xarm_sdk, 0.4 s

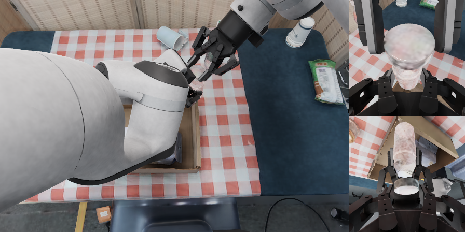R 495 -80 277, -37 62 -69, -86 -51 0, 43. L 495 -72 188, 37 -60 -71, -86 -50 -3, 44. Camera 147 -2 765, 40 -2 -92, -3 -100 1
right.set_servo_cartesian([495.3, -80.1, 277.0, -179.9, 46.3, -59.2])
right.set_gripper_position(428)
left.set_servo_cartesian([494.8, -71.9, 187.8, -177.3, -44.9, -61.8])
left.set_gripper_position(438)

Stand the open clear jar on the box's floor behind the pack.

right.set_servo_cartesian([501.0, -85.6, 270.2, -180.4, 45.1, -60.3])
right.set_gripper_position(27)
left.set_servo_cartesian([493.2, -71.3, 189.4, -177.4, -44.9, -61.9])
left.set_gripper_position(435)
